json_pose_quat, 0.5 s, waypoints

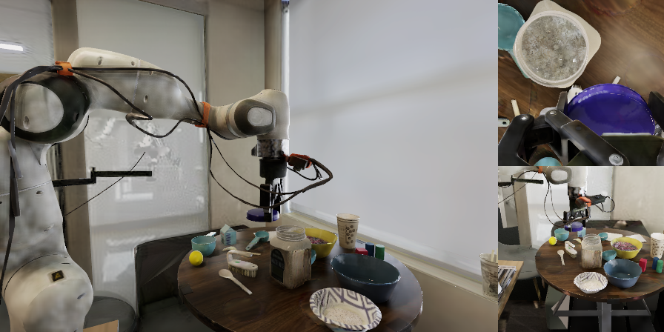R 510 -4 202, 1 0 -100, -74 -67 -1, 83. Camera 154 -576 390, 44 90 -6, 90 -44 0
{"arm": {"position": [0.510, -0.004, 0.202], "rotation": [0.003, -0.913, 0.408, -0.003], "gripper": 0.083}}

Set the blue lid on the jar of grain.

{"arm": {"position": [0.567, -0.003, 0.192], "rotation": [-0.021, -0.912, 0.407, -0.049], "gripper": 0.043}}
